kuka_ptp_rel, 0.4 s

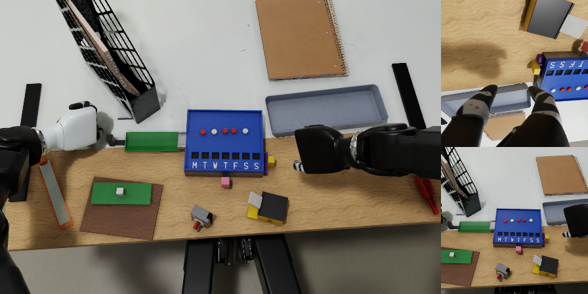R joints -103 -45 122 -10 -35 -4 2, 443 -124 124, 34 8 -94, 1 100 9, 39, tips 9 41 211, 14 94 203, -3 54 137, -25 64 135, -47 75 135. L joints -64 47 -97 59 87 0 55, 583 368 19, 50 8 -86, 18 -98 1, 30, tips 7 50 190, 16 132 185, 25 88 133, 47 95 126, 69 106 120. Camera 119 51 891, 42 0 -91, -1 -100 0

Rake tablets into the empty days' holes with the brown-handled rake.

R: GRIP(36.6)
L: PTP_REL {A1 0.03, A2 -0.33, A3 -0.15, A4 0.54, A5 0.16, A6 -0.15, A7 -0.05}
L: GRIP(11.7)
L: SET_thumb({thumb_x 0.9, thumb_y 6.2, thumb_z 2.1})
L: SET_index({index_x 0.2, index_y -3.6, index_z -0.7})
